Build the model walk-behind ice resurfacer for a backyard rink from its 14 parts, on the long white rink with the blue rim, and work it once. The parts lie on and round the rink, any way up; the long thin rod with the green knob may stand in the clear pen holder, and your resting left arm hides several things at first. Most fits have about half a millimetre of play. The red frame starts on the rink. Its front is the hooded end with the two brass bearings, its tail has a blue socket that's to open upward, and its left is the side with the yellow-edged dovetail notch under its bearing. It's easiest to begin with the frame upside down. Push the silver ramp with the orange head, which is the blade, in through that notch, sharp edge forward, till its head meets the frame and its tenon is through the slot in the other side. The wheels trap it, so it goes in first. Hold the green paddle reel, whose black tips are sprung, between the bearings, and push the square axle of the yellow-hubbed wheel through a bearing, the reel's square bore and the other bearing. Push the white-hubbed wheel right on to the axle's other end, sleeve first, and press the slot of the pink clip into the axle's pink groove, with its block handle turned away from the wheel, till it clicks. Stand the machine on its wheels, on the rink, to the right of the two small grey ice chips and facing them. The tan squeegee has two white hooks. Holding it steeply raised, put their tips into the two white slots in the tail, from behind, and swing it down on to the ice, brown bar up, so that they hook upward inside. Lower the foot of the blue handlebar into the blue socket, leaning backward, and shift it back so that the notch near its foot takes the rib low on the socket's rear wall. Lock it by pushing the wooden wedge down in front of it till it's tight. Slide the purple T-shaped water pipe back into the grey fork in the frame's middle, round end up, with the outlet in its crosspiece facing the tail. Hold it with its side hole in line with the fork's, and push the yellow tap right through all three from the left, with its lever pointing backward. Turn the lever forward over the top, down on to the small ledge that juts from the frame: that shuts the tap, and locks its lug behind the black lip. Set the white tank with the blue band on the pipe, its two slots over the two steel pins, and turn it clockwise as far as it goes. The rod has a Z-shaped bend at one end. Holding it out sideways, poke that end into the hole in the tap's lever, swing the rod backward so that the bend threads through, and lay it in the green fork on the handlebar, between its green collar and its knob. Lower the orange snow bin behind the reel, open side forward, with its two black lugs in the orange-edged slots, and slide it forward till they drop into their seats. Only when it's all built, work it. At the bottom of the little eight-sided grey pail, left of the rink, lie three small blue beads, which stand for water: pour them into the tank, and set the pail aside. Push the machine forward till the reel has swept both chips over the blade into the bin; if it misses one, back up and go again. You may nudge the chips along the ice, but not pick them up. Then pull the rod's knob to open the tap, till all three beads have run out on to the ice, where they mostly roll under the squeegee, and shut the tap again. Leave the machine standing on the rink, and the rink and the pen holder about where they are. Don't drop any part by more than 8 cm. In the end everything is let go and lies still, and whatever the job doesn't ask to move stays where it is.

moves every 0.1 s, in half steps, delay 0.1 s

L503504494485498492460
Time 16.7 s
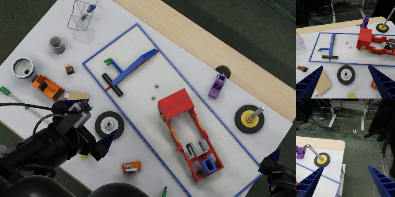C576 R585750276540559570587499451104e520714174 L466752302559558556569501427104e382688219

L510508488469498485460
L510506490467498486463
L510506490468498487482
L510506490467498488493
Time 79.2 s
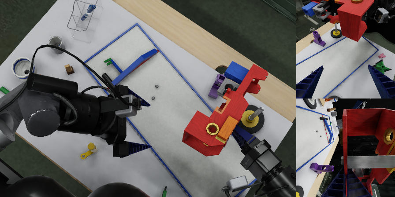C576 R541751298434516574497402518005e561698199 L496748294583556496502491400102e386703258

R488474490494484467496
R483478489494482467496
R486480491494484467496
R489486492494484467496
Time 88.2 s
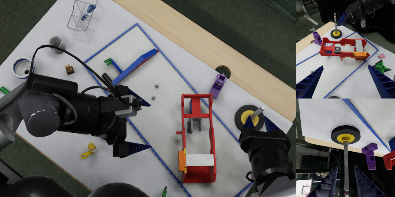C576 R567775306505571570400500508039e565695194 L496748294583556496501491400102e386703258

R500510513
R501510511
R499508512
R499510512
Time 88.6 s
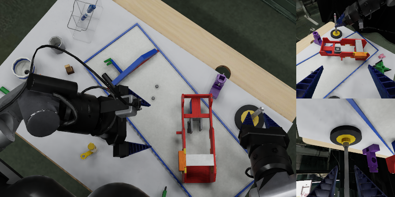C576 R567777308505571570400500508039e564695198 L496748294583556496501491400102e386703258

R500506509
R500502504500498500460
R499500503500498500460
R501498502500500500476
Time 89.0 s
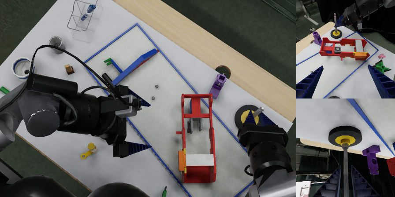C576 R566779309505571570400500507017e563695200 L496748294583556496501491400102e386703258

R503498501500500500492
R503500501500500500491
R501500502500500500491
hold
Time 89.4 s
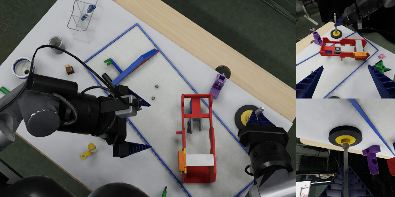C576 R567779310505571570400500507009e564695200 L496748294583556496501491400102e386703258

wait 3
R493454499497502504491
R486410496496502509491
R469404501494504519491
R450428495490506528491
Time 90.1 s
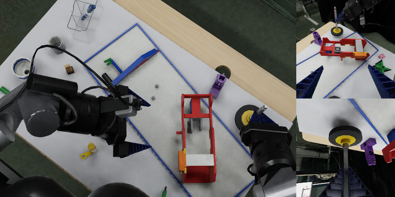C576 R565769308502574568401494510009e569690197 L496748294583556496501491400102e386703258

R442446490487504532491
R449454489487502532491
R451458490490502532491
R452464487493502533491e511482494
